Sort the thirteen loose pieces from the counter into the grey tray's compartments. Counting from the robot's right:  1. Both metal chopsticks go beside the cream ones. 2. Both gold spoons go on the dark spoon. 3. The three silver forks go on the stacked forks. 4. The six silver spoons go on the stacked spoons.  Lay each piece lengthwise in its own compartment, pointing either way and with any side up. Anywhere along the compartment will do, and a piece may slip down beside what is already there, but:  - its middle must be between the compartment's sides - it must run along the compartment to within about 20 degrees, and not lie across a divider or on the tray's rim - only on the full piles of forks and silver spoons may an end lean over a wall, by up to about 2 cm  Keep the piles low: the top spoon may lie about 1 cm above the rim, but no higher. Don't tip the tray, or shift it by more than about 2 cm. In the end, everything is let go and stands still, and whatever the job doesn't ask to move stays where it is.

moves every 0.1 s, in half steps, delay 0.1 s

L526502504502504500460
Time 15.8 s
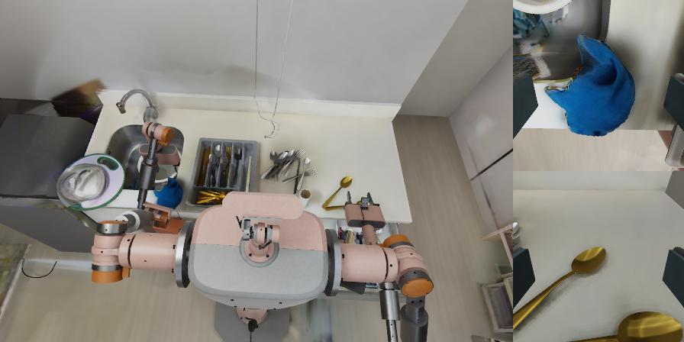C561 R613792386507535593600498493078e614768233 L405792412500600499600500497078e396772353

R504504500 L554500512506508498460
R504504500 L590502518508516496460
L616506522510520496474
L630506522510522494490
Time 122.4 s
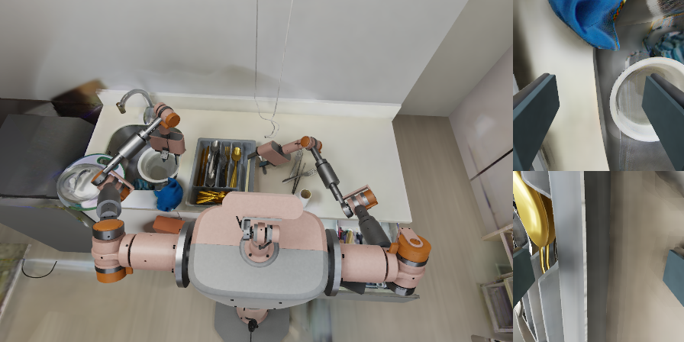C561 R501812437428569509569572493078e591762356 L408791424493598483402496519051e366740373

hold
hold
hold
hold
R502484498500500498460
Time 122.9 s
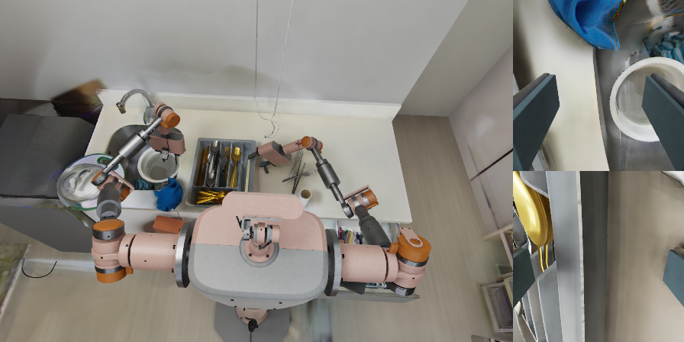C561 R502812437428569509568573493078e592762356 L408791424493598483402496519051e366740373

R506466498502500496460
R516468496512492480472
R524478492520486464487
R528484492524484458494
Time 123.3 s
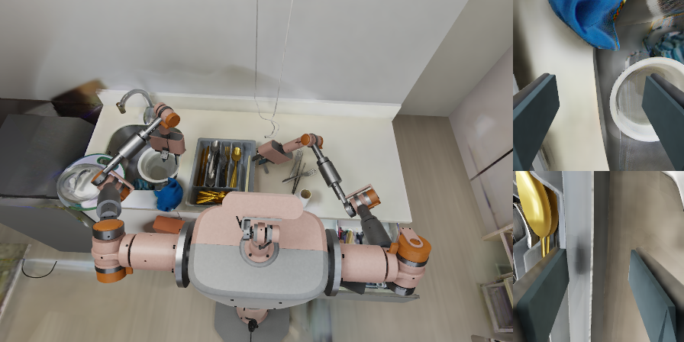C561 R504808435435576510576565497034e594761357 L408791424493598483402496519051e366740373

R528490492524484458500
R524496492524486458500
R522502492524486456500
R520508492522484456500
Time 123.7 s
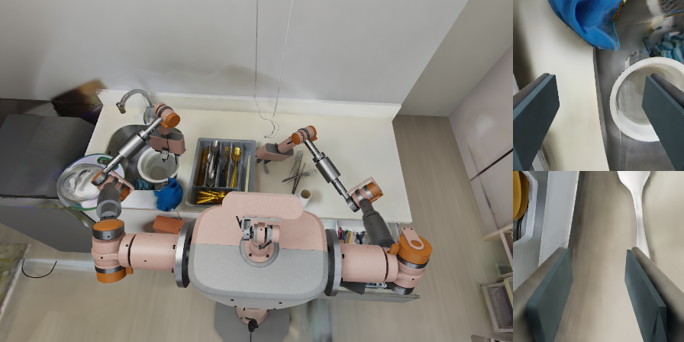C561 R510807433460590518591538515031e596757361 L408791424493598483402496519051e366740373

R518510494522484458500e472496502
R516516494520486462500e468506494
R510520492518488468500
R506532494510492482500
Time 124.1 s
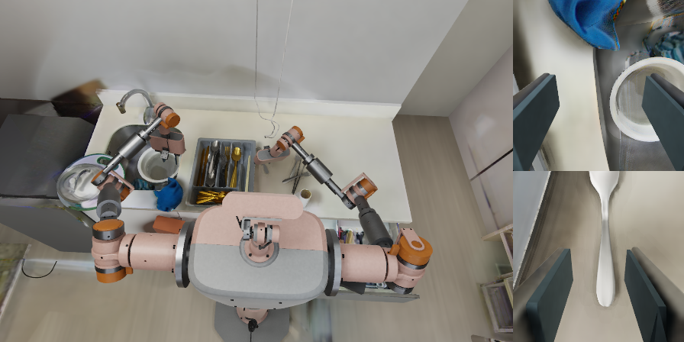C561 R514809433485594530596507528031e591755362 L408791424493598483402496519051e366740373

R502542496502496494500
R500526498e490518482
R500508500e492514486
hold
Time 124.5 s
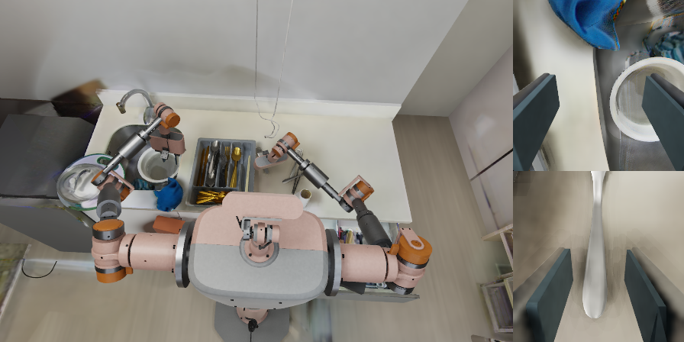C561 R515815432490594532595500531031e589757360 L408791424493598483402496519051e366740373

hold
hold
hold
R500512494500502500500
R502524490500506500500
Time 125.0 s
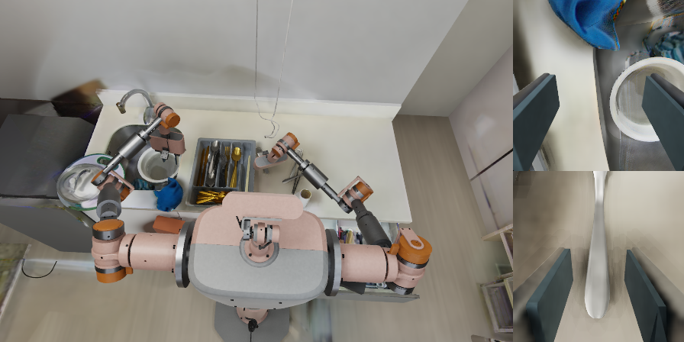C561 R515815432489594532595500531031e589758360 L408791424493598483402496519051e366740373

R502524492
R500520496
R500510500500500500469
R500504500500500500469
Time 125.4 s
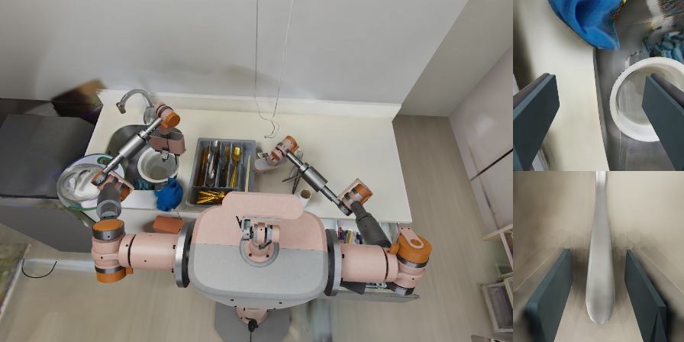C561 R515819431490594533596500529023e589760358 L408791424493598483402496519051e366740373

R500502500502500500485e498508492
R500500500500500500485e498508492
R500500498500500500485
hold
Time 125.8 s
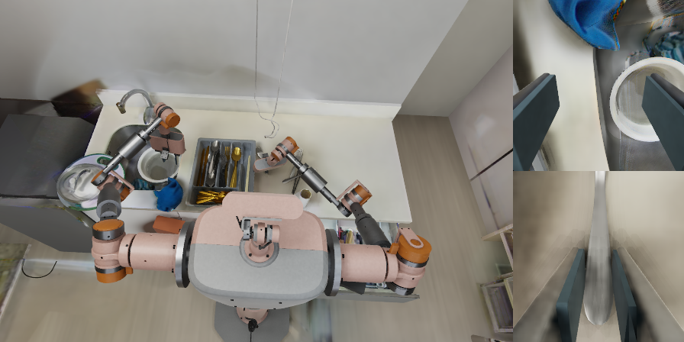C561 R515819431490594533596500529016e588761357 L408791424493598483402496519051e366740373

hold
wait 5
R500476500500510500490
R500454500500522500490
R500426502500514500490
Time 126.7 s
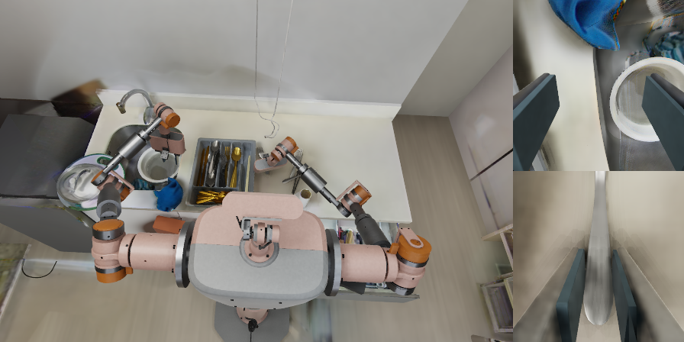C561 R516818430492594533597500523016e587760357 L408791424493598483402496519051e366740373

R496406504
R458422500498508516490
R418444494496516530490
R392466490494518536490e444506482
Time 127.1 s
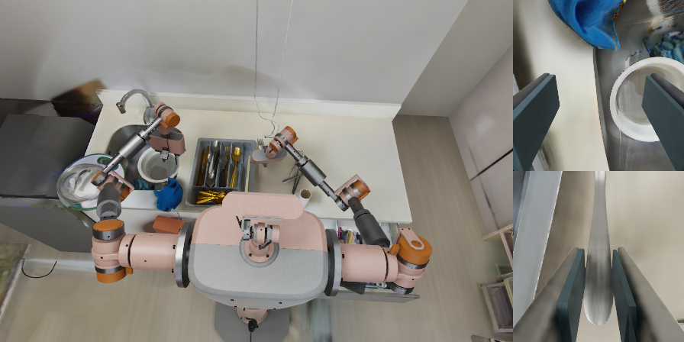C561 R510801430488594533599507515016e583756360 L408791424493598483402496519051e366740373

R380482486494520538490e440512472
R376488484494520540490
R378488486494520540490
R394498488494516536490
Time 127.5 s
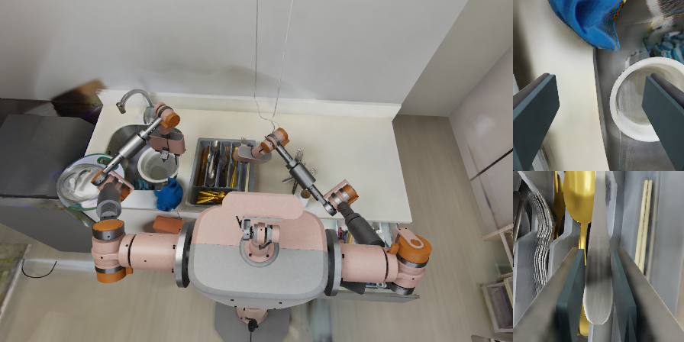C561 R486796428467589532594535499016e573757356 L408791424493598483402496519051e366740373

R408508490494512530490
R436526494496508514490e496488510
R464542498
R486526502
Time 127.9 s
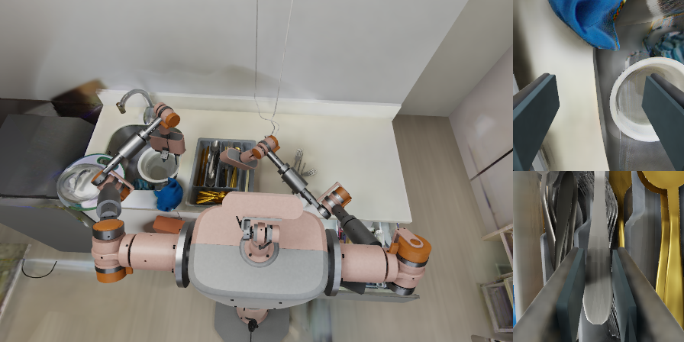C561 R469800425455583532586551489016e568757354 L408791424493598483402496519051e366740373

R498508502
hold
hold
hold
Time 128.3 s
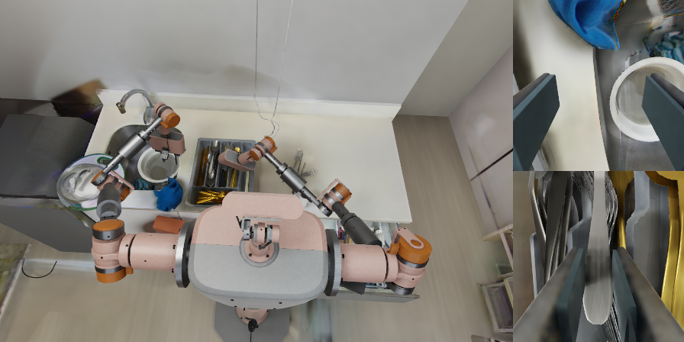C561 R468803425456584532586550490016e568756356 L408791424493598483402496519051e366740373

hold
R490514498504502500490
R482528496506504500490
R484530496
R486526500
R494516502500498498514
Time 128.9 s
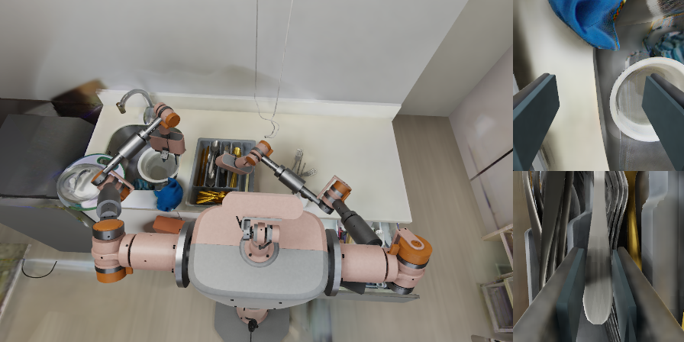C561 R464807424455582535585551489016e569754358 L408791424493598483402496519051e366740373

R502506504502498498505
hold
hold
hold
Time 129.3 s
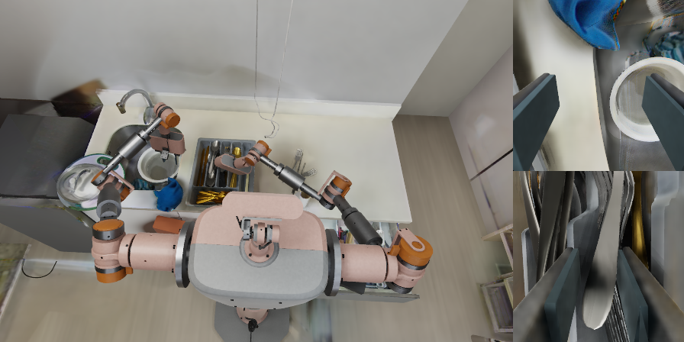C561 R463808425455582535586551490021e570751361 L408791424493598483402496519051e366740373

hold
R512474500
R524446500
R566456506500504490500e528512498
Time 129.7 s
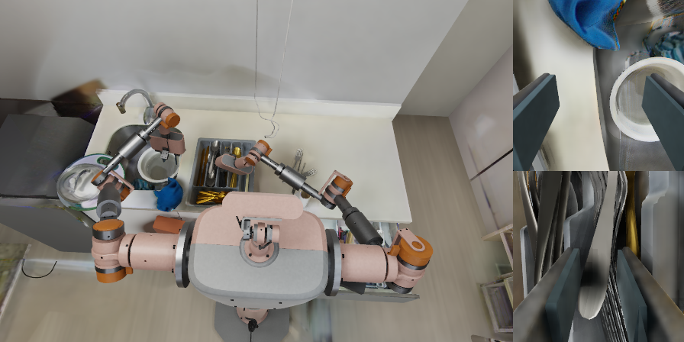C561 R465806424456583534586550490021e572751361 L408791424493598483402496519051e366740373

R604476510498508480500e532522492
R620490510496510478500
R624498512498510476500
R626500514498510474500
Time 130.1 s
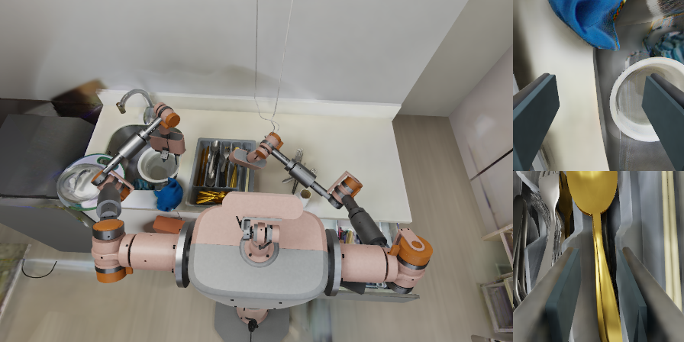C561 R486801426470589535591537485021e579753362 L408791424493598483402496519051e366740373

R626502514498510474500e536514496
R626500514498510474500e532518490
R624498514498510476500
R624500512498510476500
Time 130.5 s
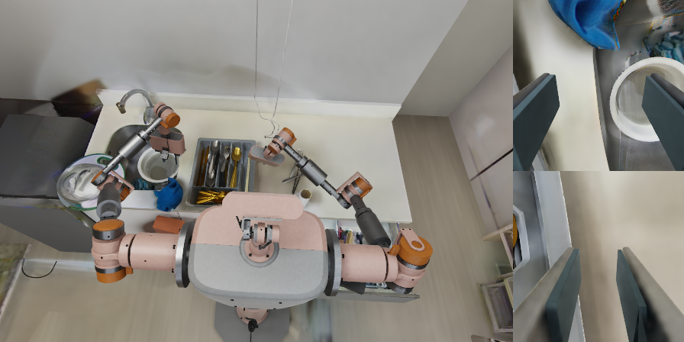C561 R513801430490593536596519478021e588754363 L408791424493598483402496519051e366740373

R626502512498510476500
R626502512498510474500e534508494
R628502512498510474500e530512490
R596528508498510482500
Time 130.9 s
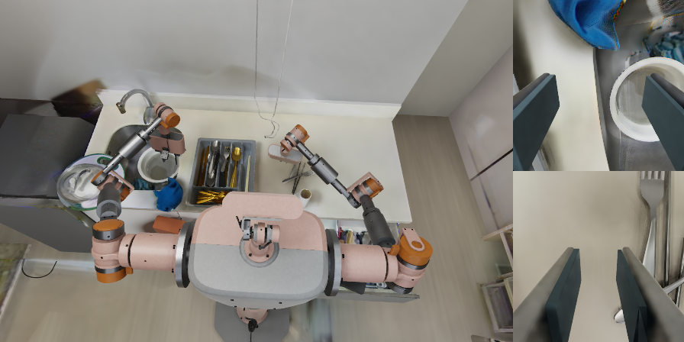C561 R539801432510593535596500471021e597755363 L408791424493598483402496519051e366740373

R570554506498506486500
R536564502498502492500
R512562500e490532472
R502536498e488524478
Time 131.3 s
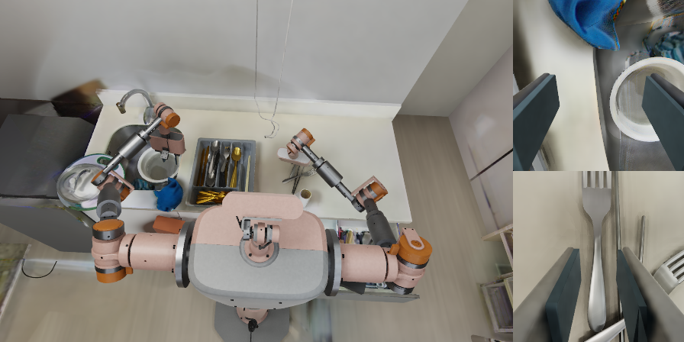C561 R551811434519592533594492468021e601758360 L408791424493598483402496519051e366740373

R498512496
hold
hold
hold
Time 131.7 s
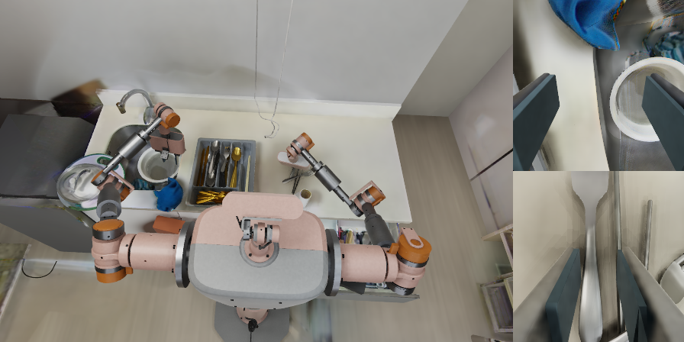C561 R552816432520593532594491468021e600761358 L408791424493598483402496519051e366740373

hold
R498510504
R496520506500502500500
R496524502
R498524500
R500514500500500500479
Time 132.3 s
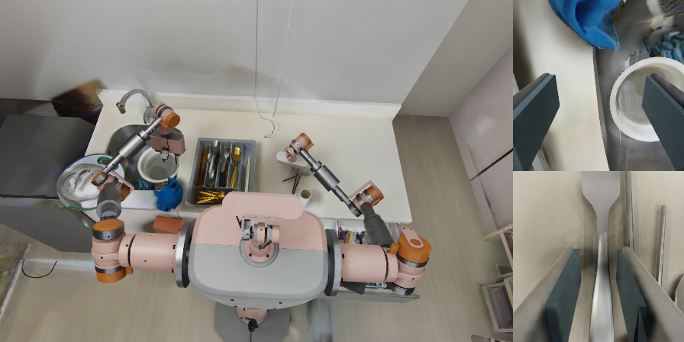C561 R551818434519592533594492468021e599761357 L408791424493598483402496519051e366740373

R500504498500500500479
R500502498500500500488e494506494
R502502500500502500488e494506494
R500502498500502500488
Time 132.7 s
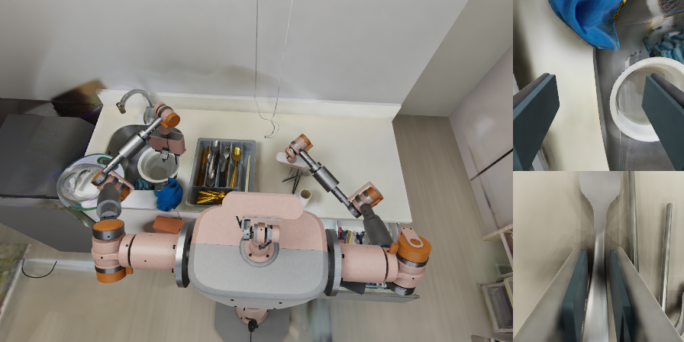C561 R551819434520592533594492467013e598762357 L408791424493598483402496519051e366740373

hold
hold
R504486516
R506472530
R504436520
